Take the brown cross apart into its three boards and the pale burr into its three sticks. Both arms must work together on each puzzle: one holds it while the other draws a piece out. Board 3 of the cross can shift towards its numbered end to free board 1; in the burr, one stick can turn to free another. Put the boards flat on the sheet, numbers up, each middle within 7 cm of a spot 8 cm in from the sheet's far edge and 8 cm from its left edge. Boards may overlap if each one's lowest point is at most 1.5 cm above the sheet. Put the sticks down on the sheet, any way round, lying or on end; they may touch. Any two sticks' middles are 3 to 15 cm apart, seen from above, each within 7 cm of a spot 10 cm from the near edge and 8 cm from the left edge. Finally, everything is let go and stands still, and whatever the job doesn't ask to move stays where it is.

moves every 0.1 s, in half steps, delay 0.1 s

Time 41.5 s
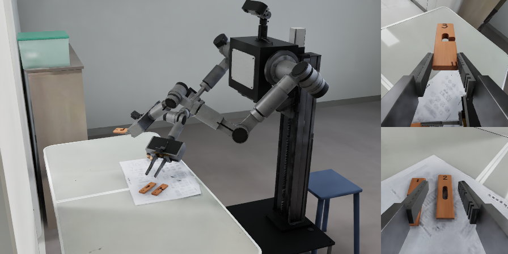C520 R459699656459551425412499547036e510659784 L436655670441557557549469582027e546640622

R463524569506512466500e490504526
R463524587504510456500e487506536
R472510595501506450500e486506543
R485488590494502452500e486504543
R494468577489498458500e487502542
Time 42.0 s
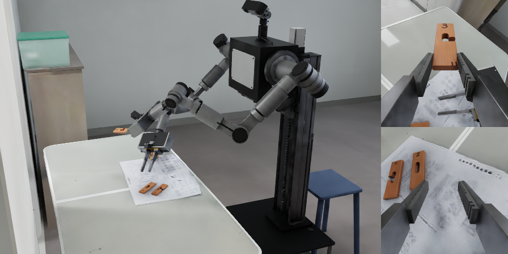C520 R451701678478566428421531553036e507660792 L436655670441557557549469582027e546640622

R495462560487494470500e489500533
R497470537490496484500e494500522
R500488516495500493500e498500509
hold
hold
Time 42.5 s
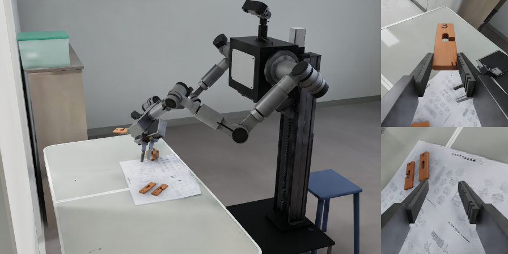C520 R451695686489563423425546548036e505660798 L436655670441557557549469582027e546640622

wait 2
R494508522503498497500e495498509
R485526580505492486500e485496538
R475528643500486476500e479494569
R472502680488484474500e478490592
R477464682476484479500e481486598
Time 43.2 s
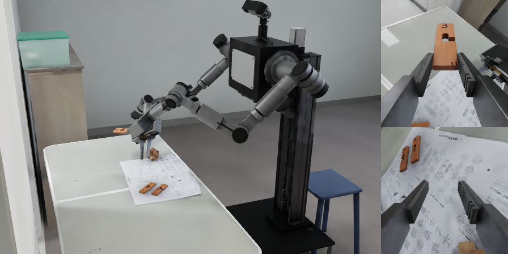C520 R448699707503563422427555542036e503660807 L436655670441557557549469582027e546640622

R481444656471486488500e487484584
R488452601480492496500e492488554
R494480540493498499500e497496521
R499496507
hold
